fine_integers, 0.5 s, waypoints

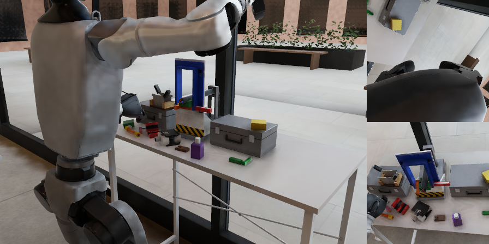R 354 -238 414, 66 14 -74, 59 52 62, 40, tips -26 62 129, -27 111 126, -56 47 56. L 327 245 34, 36 59 -72, 85 -53 -1, 53, tips 14 46 127, 13 108 132, 44 34 51. Camera -389 -638 381, 72 62 -30, 65 -76 0
35444,-23780,41446,11557,22237,6169,4020,-2613,6152,12945,-2741,11064,12646,-5629,4719,5603,32660,24525,3381,-22856,-12632,-9096,5324,1357,4600,12660,1263,10764,13212,4381,3411,5141

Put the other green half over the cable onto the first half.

35447,-23796,41445,11545,22235,6176,4610,-2606,6194,12942,-2738,11053,12644,-5629,4719,5602,33601,25579,1257,-22866,-12608,-9089,5860,1341,4684,12658,1263,10763,13212,4380,3411,5139
